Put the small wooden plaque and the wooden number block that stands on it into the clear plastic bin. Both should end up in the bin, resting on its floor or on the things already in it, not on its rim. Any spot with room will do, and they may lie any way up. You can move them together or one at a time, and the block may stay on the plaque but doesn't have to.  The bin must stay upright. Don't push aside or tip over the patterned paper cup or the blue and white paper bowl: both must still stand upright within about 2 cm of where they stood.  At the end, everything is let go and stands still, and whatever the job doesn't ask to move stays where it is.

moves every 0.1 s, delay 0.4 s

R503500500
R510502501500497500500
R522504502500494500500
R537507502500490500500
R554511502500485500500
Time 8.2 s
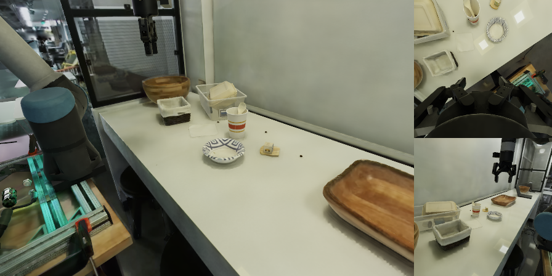C528 R458520439499600498505498400085

R569516501500481501500
R583522499501478501500
R595529496501475501500
R605537492501472501500
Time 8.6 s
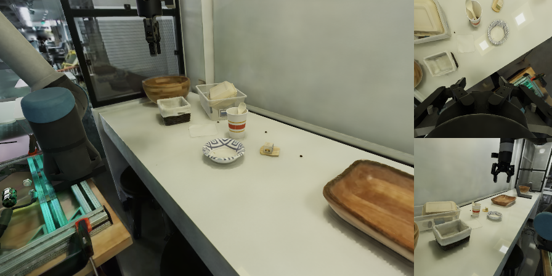C528 R462520440500600498509498400085

R612545487501470500500
R616554481501468500500
R590545483500475500500
R590551478500474500500
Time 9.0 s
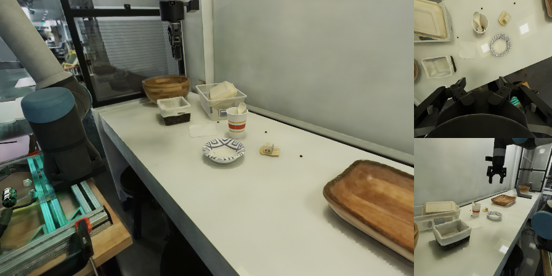C528 R484526440499600499529499404085

R589558474500474500500
R594568467501471500500
R596577462501470501500
R574562468501477501500
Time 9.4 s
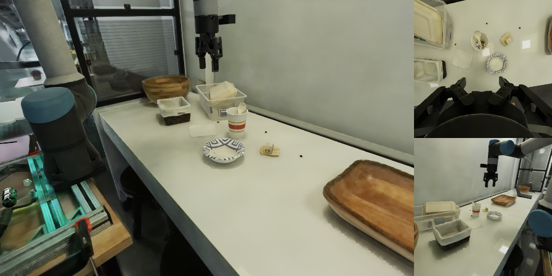C528 R507536437500600499549499413085

R569565466500477501500
R564566465500478500500
R561569463500477500500
R557570462500478500500
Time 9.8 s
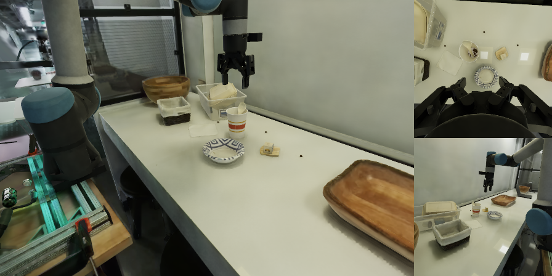C528 R532552429500600500570500428085

R549565464500480500500
R539556469500484500500
R527542476500488500500
R517528484500492500500
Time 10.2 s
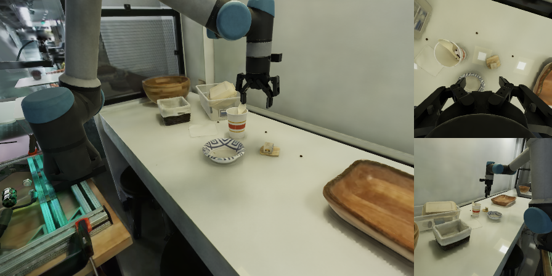C528 R547568422500600500582500442085

R509517491500496501500
R504510495
R502506498
R500504499
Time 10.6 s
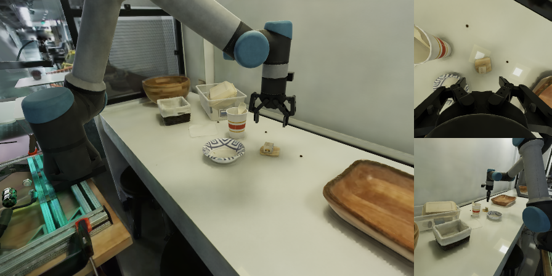C528 R555579415500600500588499452085

R500503499
R499502499
hold
hold
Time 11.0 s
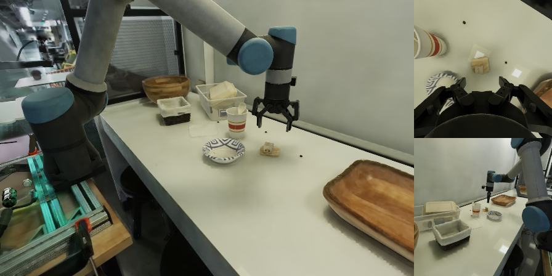C528 R557582414500600500589500455085

hold
hold
hold
R499505503
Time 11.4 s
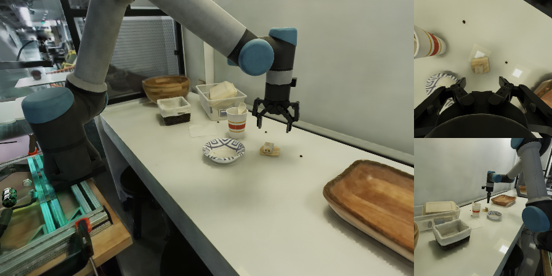C528 R557582413500600500589500455085

R499510506500499499500
R498516508
R498520511
R497522512
R497523513500499500500
R497523513
R497520512
R497521509500499500466
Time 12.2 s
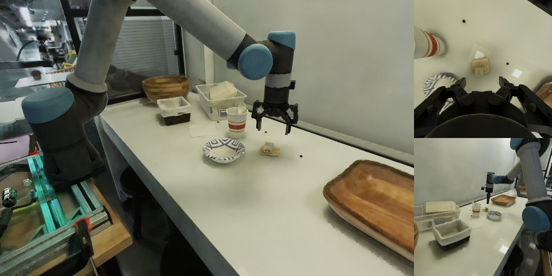C528 R557586415500600500589500455085

R498522506500499500466
R498524504500499500466
R498525503
R498526502500499501477
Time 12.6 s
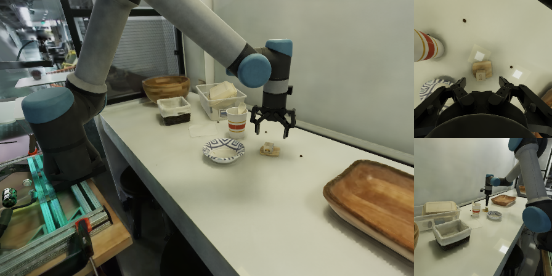C528 R557590417500600500590500456085

R498523502500500501492
R498517502500500500460
R499511502500500500460
R499507502500500500460
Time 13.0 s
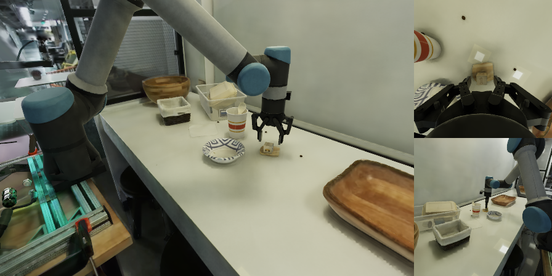C528 R557596418500600500590499456051

R499504502
R499503502500500500460
R498502502500500500472
R498502502500500500472
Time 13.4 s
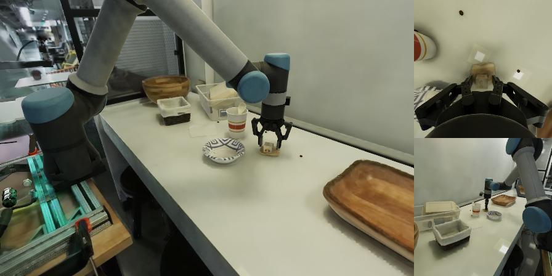C528 R557599418500600500590500456045

R498502502500500500472
R498502502
R498502502
R498502502
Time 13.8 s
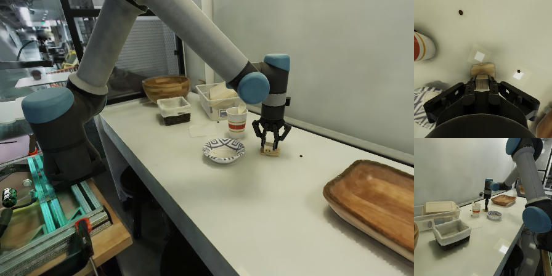C528 R557600418500600500590499456028

R498502502
R498496502
R498490501
R498484501
R499478501
R500474501
R501475501
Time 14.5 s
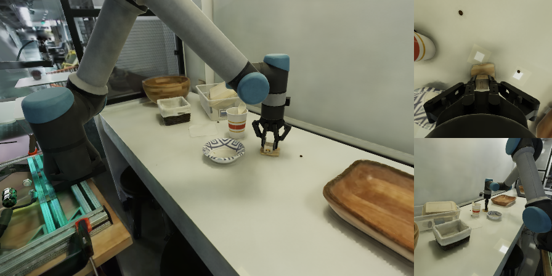C528 R557600418501600500590499456028

R501474501
R502473501
R502472501
R502471501
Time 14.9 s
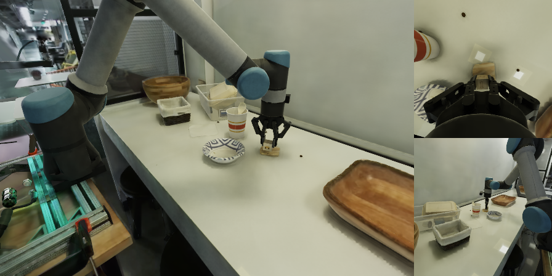C528 R556597418499600500590500456028

R502470501
R502473501
R502479501
R502484501
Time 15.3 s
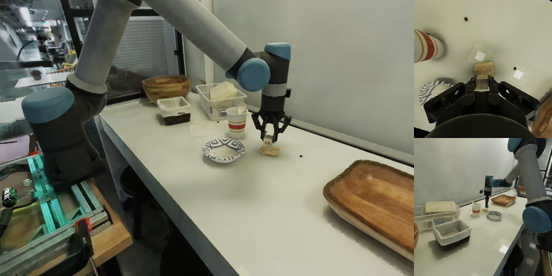C528 R556591418499600500590500456028

R502489501
R502492501
R502493501
R502494501
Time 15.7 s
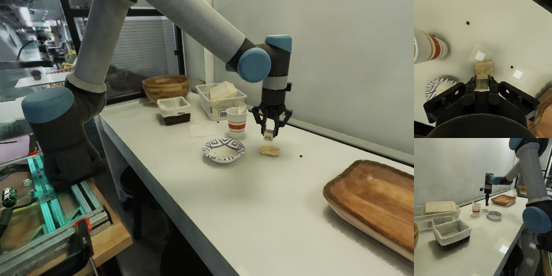C528 R556586418499600500590500456028

R502494501
R501496501
R501497501
hold
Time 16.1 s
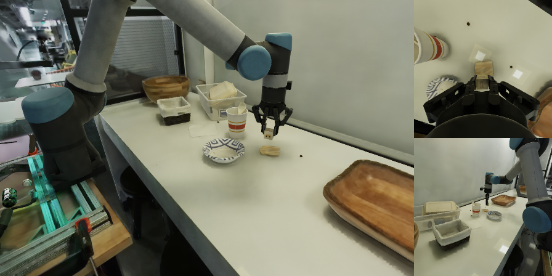C528 R556585418499600500590500456028

hold
hold
hold
hold
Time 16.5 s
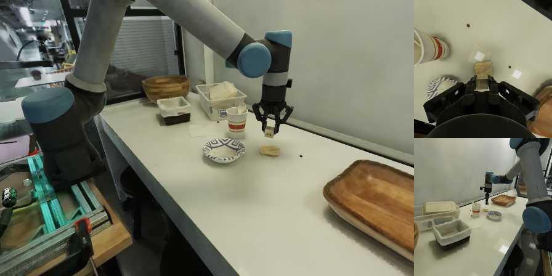C528 R556584419500600500590499456028

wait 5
R501500504500499501490
R507497517501497500490
R515491537501495500490
R523484563501491500490
R529476592501488500490
R529469620502484499490
R522475601502487500490
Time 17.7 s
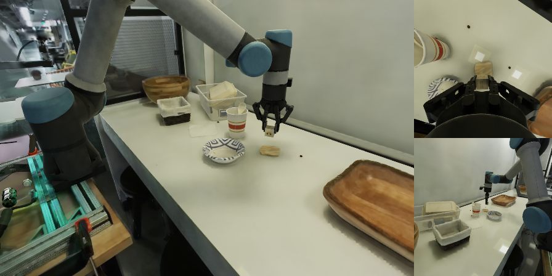C528 R557583420500600500590500457028

R516470621502485499490
R507465640502483500490
R503471615502486500490
R491465638502484500490
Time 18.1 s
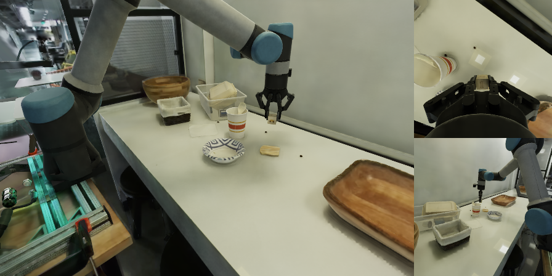C528 R564577443501600501594500467028

R490475603501488500490
R477469627502485500490
R479477597501489500490
R464470622502486500490
